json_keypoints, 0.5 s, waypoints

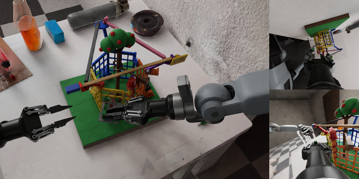R 441 57 166, 38 88 -29, 85 -46 -26, 18. L 466 153 186, 4 -100 -8, 97 2 25, 31. Camera 66 184 845, 51 -28 -81, -38 -92 8
{"right": {"points": [394.7, -47.8, 200.6, 424.6, 66.0, 170.4, 456.7, 48.8, 160.8]}, "left": {"points": [460.6, 272.4, 195.5, 490.5, 153.5, 192.2, 441.4, 152.3, 179.7]}}

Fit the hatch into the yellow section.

{"right": {"points": [395.0, -47.8, 200.5, 432.4, 61.9, 168.1, 449.4, 52.8, 163.0]}, "left": {"points": [406.6, 234.1, 152.6, 471.5, 130.5, 143.7, 424.9, 113.9, 137.0]}}
